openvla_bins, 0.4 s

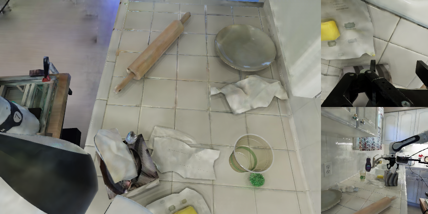R -87 255 434, -8 27 96, -96 26 -15, 65. Camera 595, 0 -45 -89

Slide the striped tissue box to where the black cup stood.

139 122 135 130 125 122 190
